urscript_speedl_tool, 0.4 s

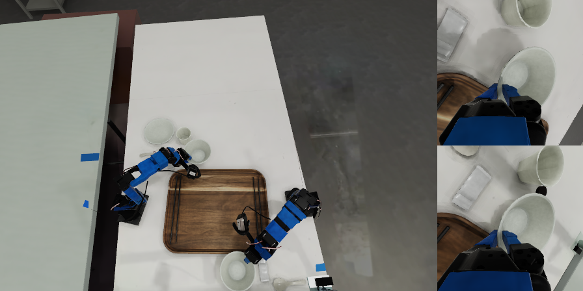R 70 830 2, -35 87 -34, -63 -48 -61, 4. L -131 830 376, 36 87 33, 66 -49 58, 4. Camera 912, -2 89 46, 100 2 0

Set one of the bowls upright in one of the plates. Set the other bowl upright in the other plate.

speedl(in_tool([0.005, -0.009, -0.049, -0.11, 0.00, 0.00]), a=5) # right
rq_move(255) # right
speedl(in_tool([0.006, -0.004, -0.057, -0.08, 0.00, 0.00]), a=5) # left
rq_move(255) # left
